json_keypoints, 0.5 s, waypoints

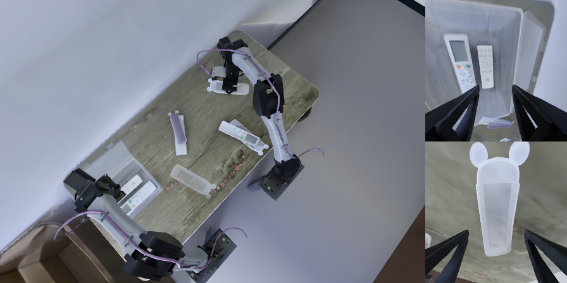R 459 -393 46, -2 1 -100, 59 -81 -2, 88. L 443 303 138, 25 5 -97, 97 -3 25, 53. Camera 137 68 990, 18 -19 -96, -72 -69 0
{"right": {"points": [461.6, -394.8, 165.7, 427.7, -349.5, 46.9, 490.8, -436.6, 44.5]}, "left": {"points": [413.6, 296.5, 254.1, 478.6, 301.7, 146.9, 407.8, 303.9, 129.0]}}

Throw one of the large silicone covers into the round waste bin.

{"right": {"points": [461.7, -394.8, 165.6, 427.6, -349.5, 47.0, 490.6, -436.5, 44.3]}, "left": {"points": [409.7, 295.8, 262.4, 475.3, 301.1, 155.7, 405.8, 303.3, 137.4]}}
